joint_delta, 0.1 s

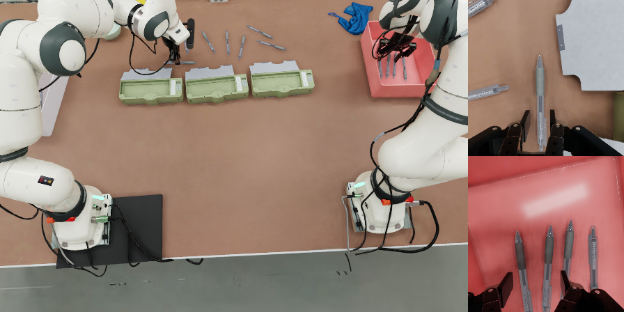R joints -3 31 -14 -117 12 145 -12, 561 -699 36, -2 -2 -100, -23 -97 2, 64. L joints -17 47 -15 -90 16 135 55, 616 198 28, 0 0 -100, -100 6 0, 29. Camera -247 -3 1105, 35 -2 -94, -5 -100 0

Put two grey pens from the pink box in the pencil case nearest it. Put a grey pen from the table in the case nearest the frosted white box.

R490510513509521508482501 L500500500500500500500501
